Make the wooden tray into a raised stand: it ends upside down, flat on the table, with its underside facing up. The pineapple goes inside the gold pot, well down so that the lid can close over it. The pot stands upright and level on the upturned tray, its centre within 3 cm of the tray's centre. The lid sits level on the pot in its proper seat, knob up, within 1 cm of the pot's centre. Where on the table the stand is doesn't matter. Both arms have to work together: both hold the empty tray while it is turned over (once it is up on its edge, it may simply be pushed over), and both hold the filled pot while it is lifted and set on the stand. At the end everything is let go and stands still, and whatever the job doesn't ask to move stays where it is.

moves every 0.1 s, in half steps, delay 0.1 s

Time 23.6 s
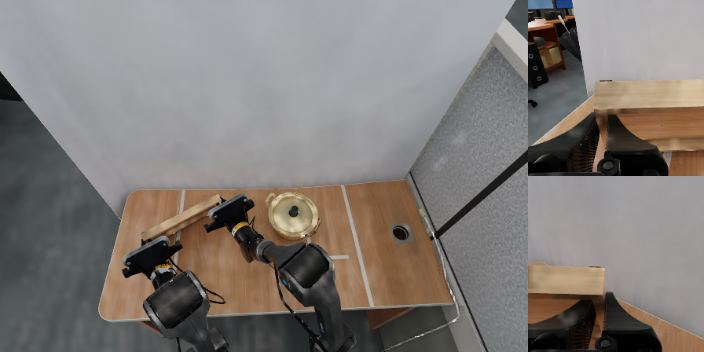C556 R470721377447526581584500554009 L418725343448527581584500554009

R506508501 L500492504505500503492
R506508501 L500492504
R506508501 L500492504
R504508500 L500492504
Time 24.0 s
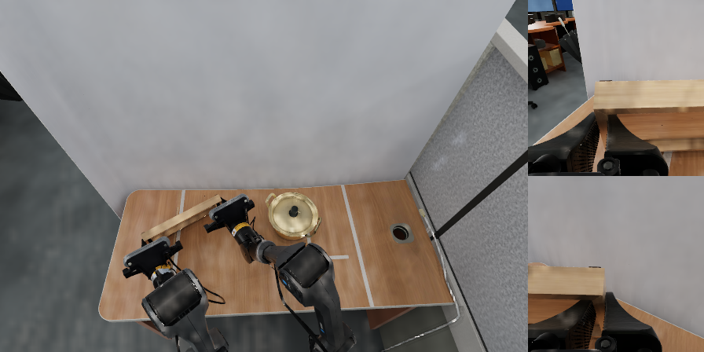C556 R470721377448525581584500554009 L419725343448526581584500554009

R504508500 L501494503
R503506499 L499494502
R503506499 L499496502
R503506499
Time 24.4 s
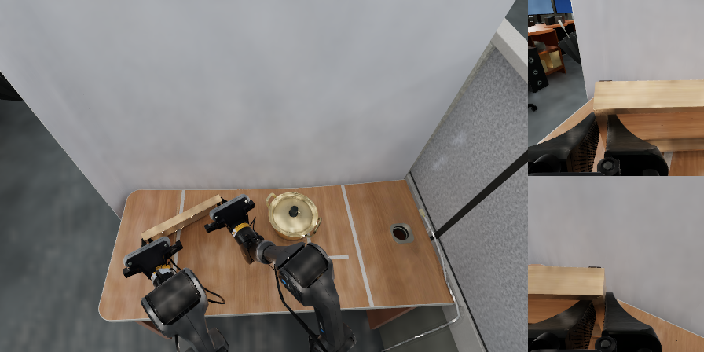C556 R471721377448524582584501554009 L419724343448525582584500554009

R502506501
R502506501
R502506501
R502504501
R502504501
R502504501
R500504500
R500504500
R502512497 L501504498
R503518495 L503512495
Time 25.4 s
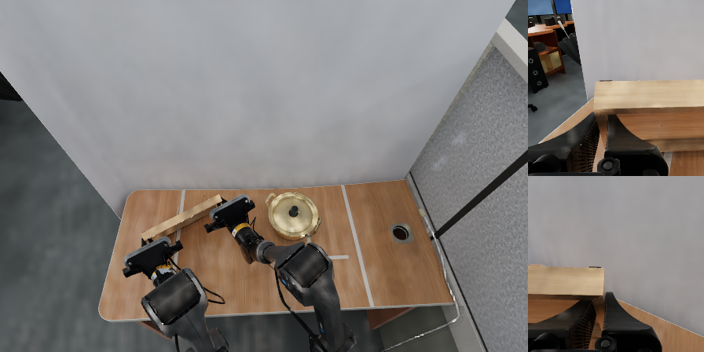C556 R471721378448524582585501553009 L419724344448524582584501554009

R511528485492500493522 L509522484494500494522
R516536472484498488522 L516530472485498489522
R518536464479494485512 L520542465474496485516
R512516463480490486500 L521554459466496483500
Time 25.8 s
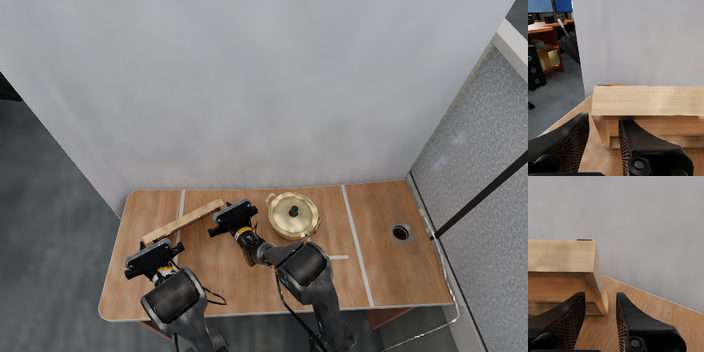C556 R474730375451534580585502552029 L420725342448526582584498554029

R510508467482488487500 L522566455461496480500
R507510465480484486500 L524572451459494479500
R507518465481482484500 L525576452458494478500
R507522465481482482500 L524578454458494478500
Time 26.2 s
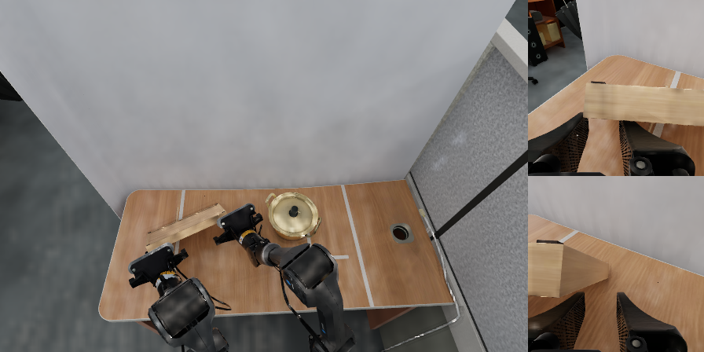C556 R478738369452552571584504554030 L424733336450543575583498556029

R511512458482482480500 L529562443458490478500
R515500451480484479500 L535548432456490477500
R522482443478484478500 L541528422455490474500
R527472437479486476500 L545518415452490472500
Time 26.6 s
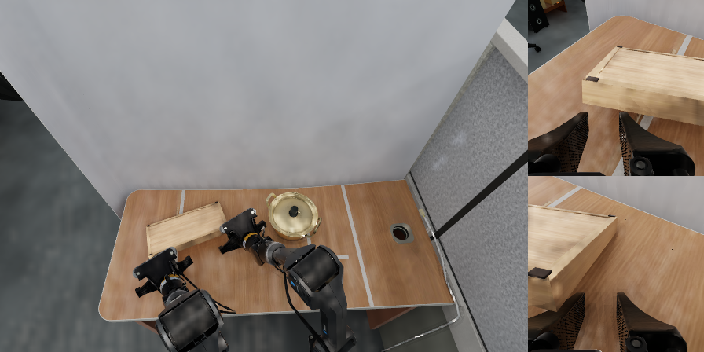C556 R482745361456569557582504558030 L428740328453561563580499560029

R526438443477488475500 L543480423451494469500
R526414448475488472500 L538446434450496466500
R523380465474492473500 L549414464455510467500
R523358481477496475500 L557398485459522467500
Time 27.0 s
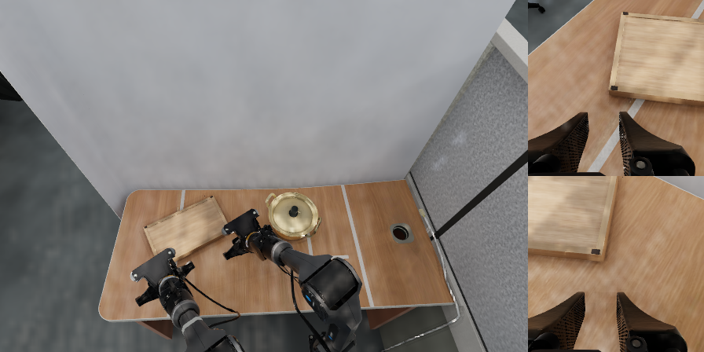C556 R489739352466585541581504558030 L434733319460579546577502564029

R562374501478512487500 L579424518467544476500
R603402514477530496500 L601456549477562484500
R636440526477548503500 L618488571484574491500
R644460531481554510500 L623502583487576495500
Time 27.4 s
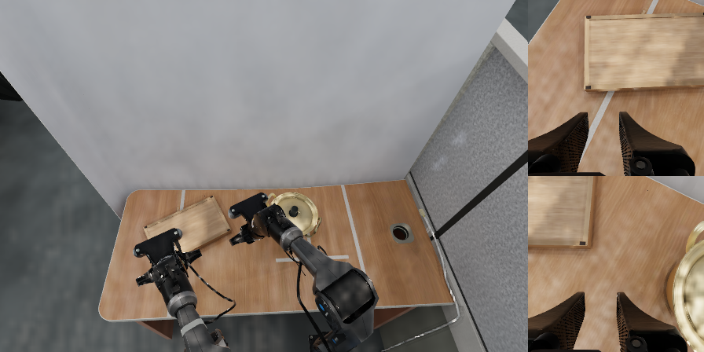C556 R500724352477593528588507547030 L444720325477587543589501545029

R644468535485556514505 L627506592490574497500
R643468537490558517505 L627504599491572499500
R640468538492558518505 L626502606496568500505
R638468537493558519500 L625502607497564501505
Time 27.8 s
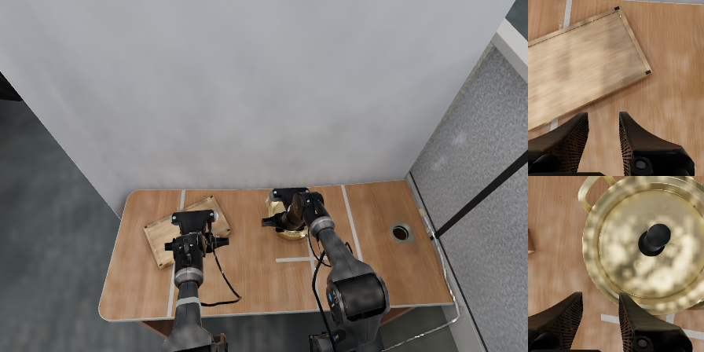C556 R525723356480595521598519510035 L464720341496589546600500507030

R637470538495556520500 L623502606499558502500
R638478537495556520500 L624502605497554501500
R614480531498544515500 L624502605497548501500
R591480527500532512500 L625502603497546501500
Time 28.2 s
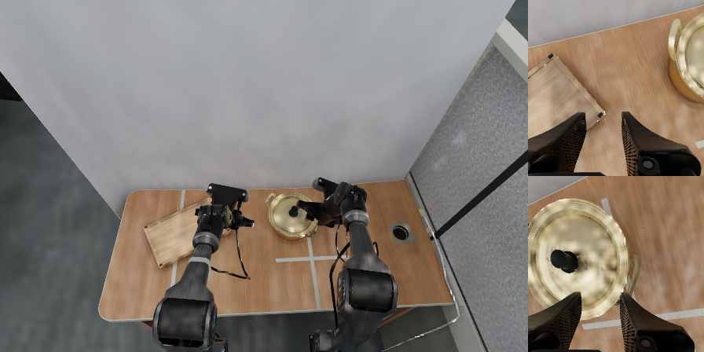C556 R549722361476594523591530472036 L484720361510588547597501477034

R550480517504516505500 L623504599497542501500
R519482511506504501500 L620508593496538500500
R505482507506498497500 L598510571495532501500
R502482508507496495500 L578510550492526502500
